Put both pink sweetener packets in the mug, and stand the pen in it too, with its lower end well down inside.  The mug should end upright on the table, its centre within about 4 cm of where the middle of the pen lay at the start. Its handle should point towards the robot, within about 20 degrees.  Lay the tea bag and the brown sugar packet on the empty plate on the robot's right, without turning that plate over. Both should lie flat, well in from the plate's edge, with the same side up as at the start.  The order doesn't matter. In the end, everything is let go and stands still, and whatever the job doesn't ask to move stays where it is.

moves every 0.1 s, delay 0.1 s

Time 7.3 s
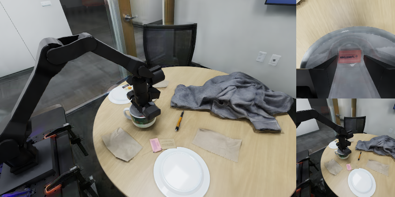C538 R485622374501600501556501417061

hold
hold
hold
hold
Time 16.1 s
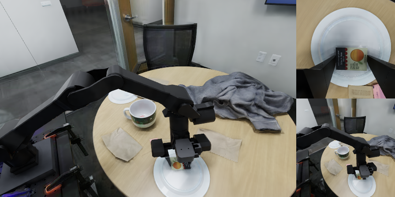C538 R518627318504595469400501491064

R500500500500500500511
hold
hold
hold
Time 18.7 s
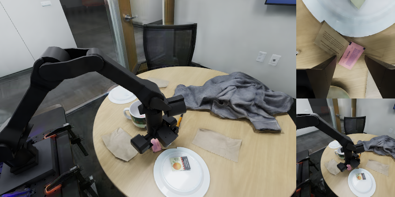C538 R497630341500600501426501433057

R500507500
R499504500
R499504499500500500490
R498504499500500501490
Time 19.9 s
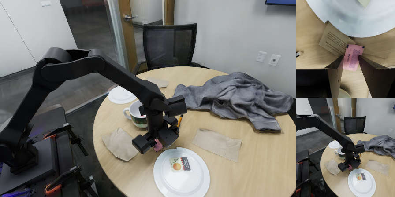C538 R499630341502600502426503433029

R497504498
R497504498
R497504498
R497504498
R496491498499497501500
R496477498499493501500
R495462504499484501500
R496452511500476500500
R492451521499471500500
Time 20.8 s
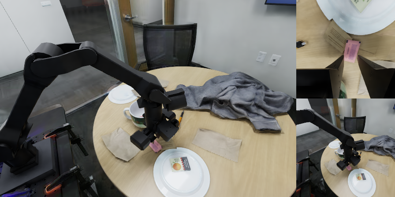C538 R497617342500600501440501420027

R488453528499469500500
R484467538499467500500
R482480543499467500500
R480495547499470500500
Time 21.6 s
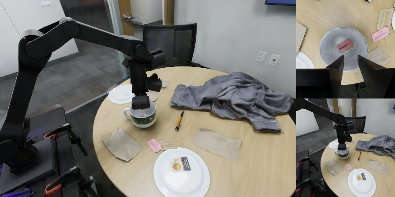C538 R484604372500600500514500401027

R499501505500497500500
hold
hold
hold
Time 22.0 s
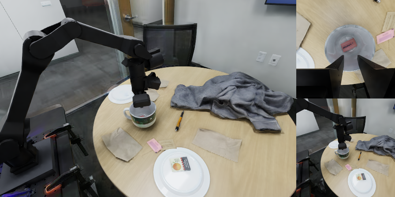C538 R483604373500600500516500401027

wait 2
R500486499500505500500
R499472499500509500500
R502474494501522500500
R503485489501532501500
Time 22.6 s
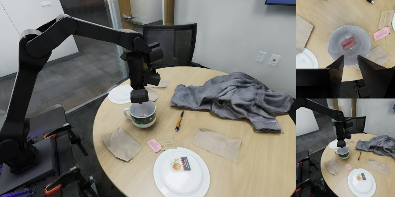C538 R483596373500600500503500400027

R509504475501537500500
R513515463500536500500
R514522457500535500528
R514522458501534500528
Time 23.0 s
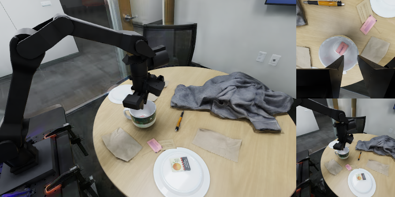C538 R488600360500600500453500412039

R512523464501535500516
R511524468501536500500
R508532476500525500500
R506541481500514501500
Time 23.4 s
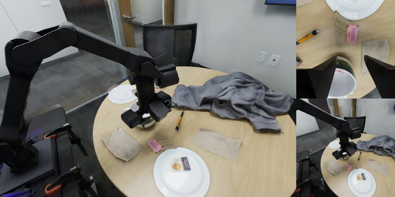C538 R493610347501600500419501441055

R504537491500505500500
R501531497
R500516500
R499505500
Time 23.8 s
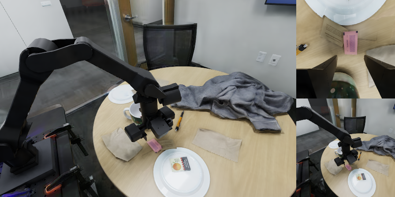C538 R494622345501600500417501444055

hold
hold
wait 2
R500511500
R499521500
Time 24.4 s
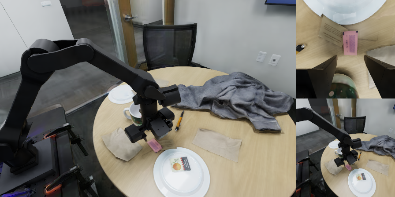C538 R494623345501600500417501444055

R499521499
R499515498
R501511500
R500511500
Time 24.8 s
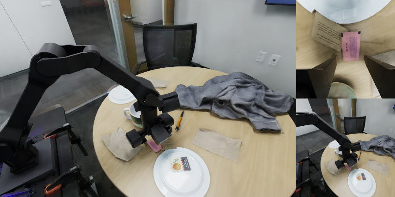C538 R494630345501600500417501445055

R500507500
R499503499
R499503500500500501473
R499502500500500501473
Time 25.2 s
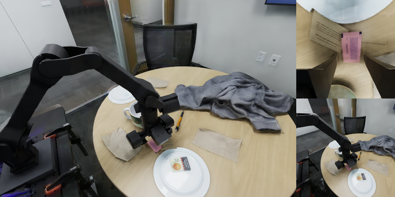C538 R494630345501600500417501445044

R499501499500500501485
R499502499
R499502499
R499502500
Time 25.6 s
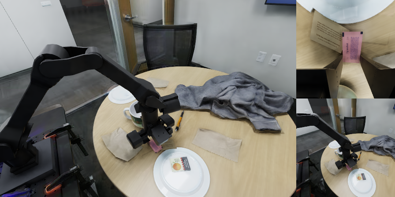C538 R494630345501600501417501445032

R499502500500500500506
hold
R499502499
R499502499
R499502500
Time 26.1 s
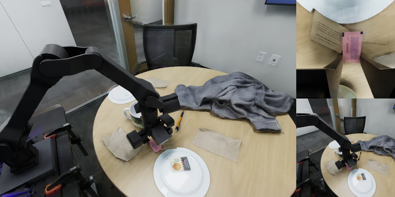C538 R494630345501600501417501445032

R498488500500496501500
R498475499500492501500
R499458501500482500500
R499448502499474500500
R496448511499467499500
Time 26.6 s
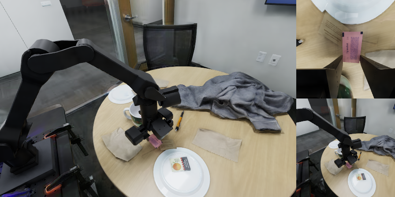C538 R494617345500600501431501427032

R492452518499465500500
R486468532499465500500
R483480540500467500500
R480493546500470500500
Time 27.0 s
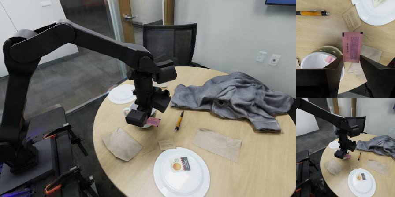C538 R488604356500600500472500404032

R480499548500472500500
R483503539500476500500
R487504531500479499500
R495501515500488499500
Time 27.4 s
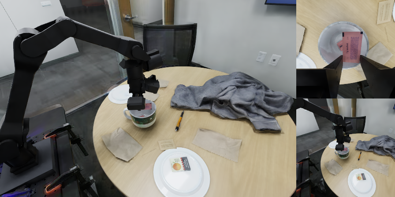C538 R481604372499600500507500400032

R499499505500497500500
R501498499
hold
hold
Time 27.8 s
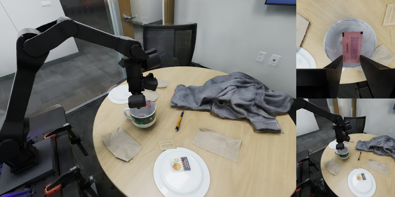C538 R480604373499600500510500400032

hold
R503512502
R504525503501500499500
R503533502
R501535500
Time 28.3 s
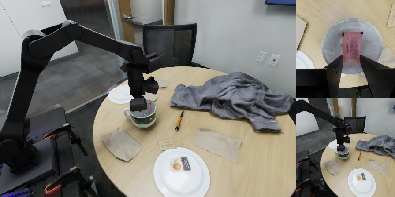C538 R482612374500600501510501400032

R501530499
R500527500
R500515500500500500514
R500505500500500500510
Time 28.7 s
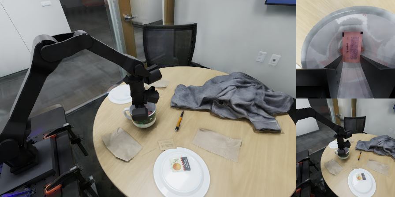C538 R482622373500600501510501400036

R500499500500500500505
hold
R500499500500500500505
hold
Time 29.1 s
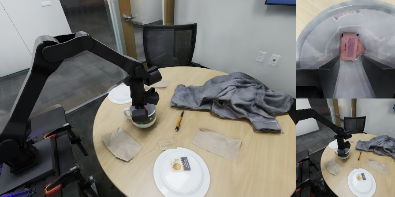C538 R481622373500600501510501400041

hold
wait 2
R500484500
R500469500
R500452500501492500500
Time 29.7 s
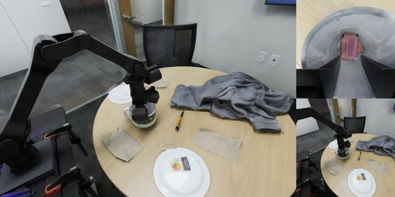C538 R482616373500600501510501400040

R498445499501484500500
R504460493502471500536
R509480487503464500536
R523497471503462500522
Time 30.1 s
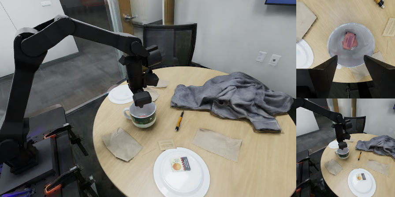C538 R483601371499600504544504410075

R533501458503463499500
R536505454504464498500
R533508459504462498500
R528516466504461497500
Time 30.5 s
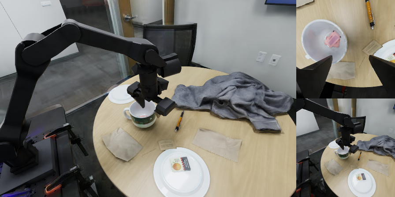C538 R497602355498600510582507443076

R526523468504460496500
R522533473504461495500
R520538476504462494500
R514535483504469495500
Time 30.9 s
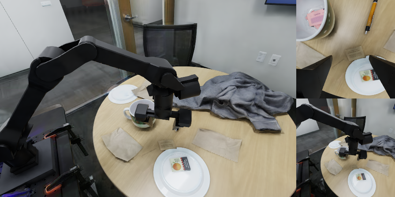C538 R506614343498599515600503493076

R509530489503475496500
R505516495501488498500
R502506499500495499500
hold
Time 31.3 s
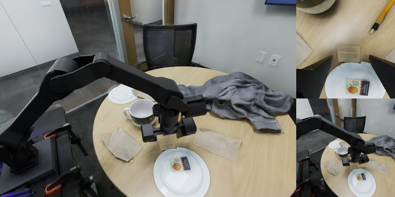C538 R509622340497598517599500516076

hold
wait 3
R499510499
R498520498500499501500
R498520497
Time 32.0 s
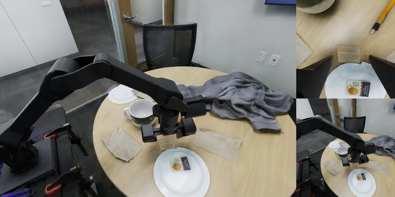C538 R508625340497598517599500516076

R499514499
R500510499
R500511499
R501506500
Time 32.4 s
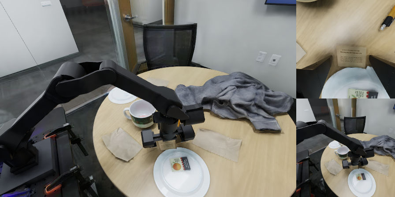C538 R508630340497598517599501516076

R500502500
R501501500500500500477
R500502500500500500477
R500502500500500500489
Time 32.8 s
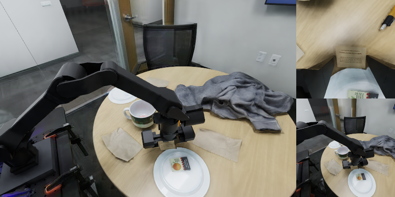C538 R508630340497598517599500516057

hold
hold
hold
R500502500500500500506
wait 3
R497501507
R495500513
R496486509
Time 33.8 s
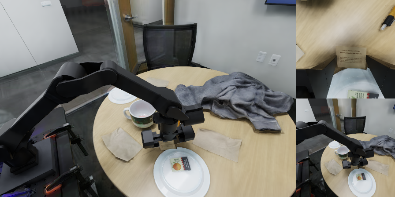C538 R508630341497599517599500516057

R498472503
R507473475
R514481454500502500500
R516491441
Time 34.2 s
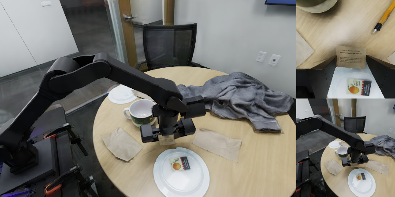C538 R510621334497598518599500516057

R517496440
R515499445500501500500
R515498449
R510498463
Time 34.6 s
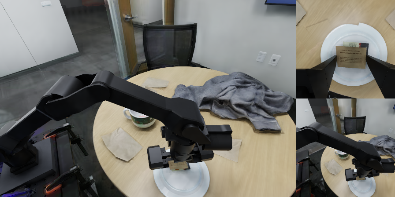C538 R516620311497598518599501513057

R508498474
R503500488
R502499496
hold
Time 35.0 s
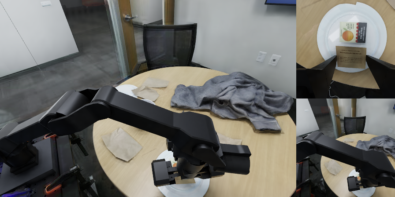C538 R518620305496598518599501513057

hold
hold
hold
R502509500500501499500
R504517498
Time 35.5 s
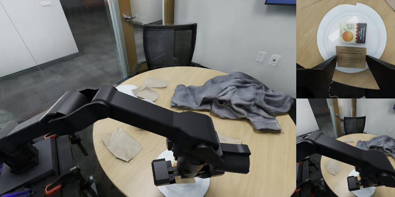C538 R518621305497598518599500514057

R502518499
R500514500
R500506499499501499515
R500502500500501500515
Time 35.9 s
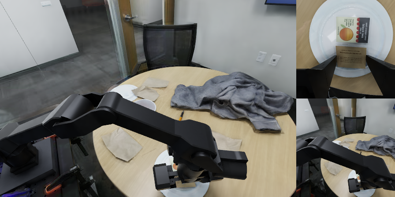C538 R518627305498598517599500513062

R500500500500500500510
hold
hold
hold
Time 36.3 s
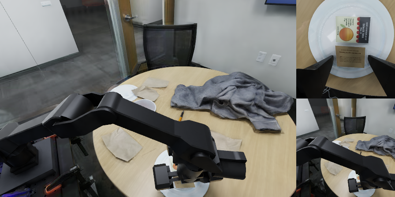C538 R518626305498598517599500512071

hold
R500485503501502500500
R500469505503504500500
R504474530506507499500
R507487553509510499500
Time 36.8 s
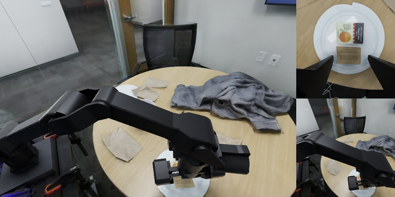C538 R519618308500598521600499507071

R508500568510511500461
R508502567509511500461
R509503567509511499475
R509503567509511499500
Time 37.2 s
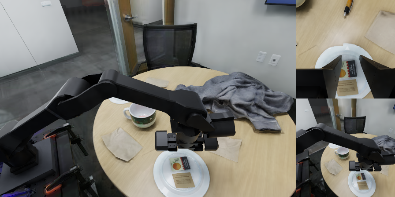C538 R522619335504595532600498492021

R508503567509510500511
R509504567509510500500
R508503560508509500500
R506502552507508500500
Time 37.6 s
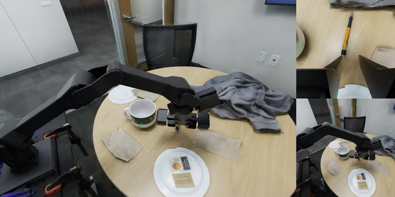C538 R525620362509590542598500478031

R505501536505506500500
R504501524503504500500
R502501510
R501500503
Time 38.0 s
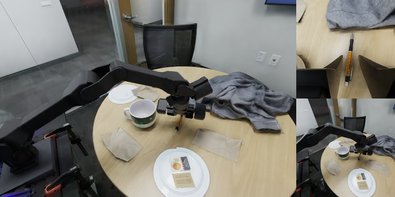C538 R526621373512588546596501472031

hold
hold
hold
hold
